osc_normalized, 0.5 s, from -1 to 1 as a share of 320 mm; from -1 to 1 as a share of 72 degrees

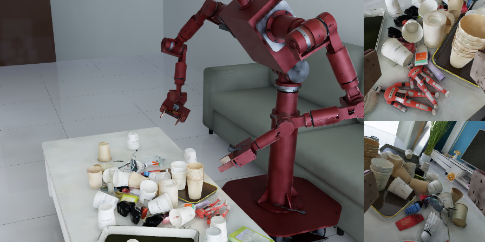R 329 -227 236, 58 81 -10, 76 -50 41, 74. L 285 298 215, 72 -37 -59, -49 -87 -5, 73. Camera 964 1673 955, -33 -88 -34, -94 35 0

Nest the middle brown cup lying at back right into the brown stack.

[0.000, 0.000, 0.000, 0.000, 0.000, 0.000, -1.00, -0.001, 0.007, -0.003, 0.003, 0.001, 0.000, -1.00]
